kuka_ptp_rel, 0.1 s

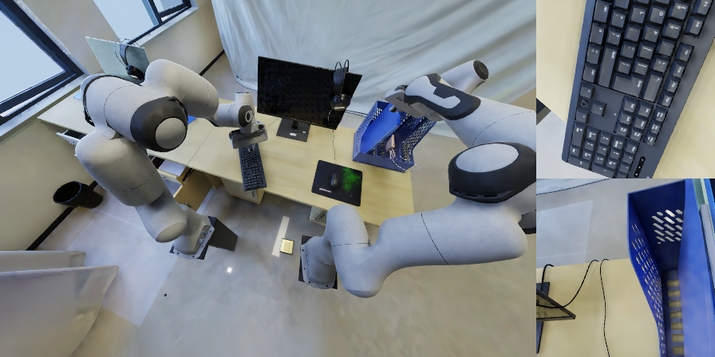R joints 103 -37 -115 -97 -14 134 40, 669 -562 358, 43 25 -87, -11 -94 -32, 0. L joints -38 13 18 -127 -21 119 1, 437 116 178, -37 -13 -92, 59 -80 -12, 0. Camera -90 -80 867, 46 9 -88, 19 -98 0

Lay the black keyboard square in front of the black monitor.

R: PTP_REL {A1 -3.64, A2 0.02, A3 3.92, A4 -3.55, A5 1.83, A6 1.11, A7 0.78}
L: PTP_REL {A1 0.82, A2 1.12, A3 0.02, A4 1.04, A5 -0.12, A6 0.95, A7 1.72}
